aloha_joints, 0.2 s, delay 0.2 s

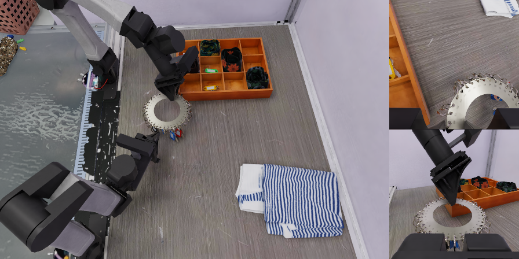R joints 52 94 12 77 -14 -1, 198 8 76, 41 91 -8, 91 -41 0, 1. L joints -25 74 49 -30 11 -7, 252 150 89, 43 -40 -81, -40 -89 22, 26. Camera 291 -361 832, 3 45 -89, 100 -7 0
[-0.428, 1.294, 0.848, -0.525, 0.185, -0.128, 0.35, 0.901, 1.642, 0.217, 1.346, -0.248, -0.018, 0.02]

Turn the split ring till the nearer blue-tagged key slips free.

[-0.455, 1.324, 0.849, -0.589, 0.134, -0.116, 0.00, 0.888, 1.579, 0.225, 1.392, -0.261, -0.017, 0.00]
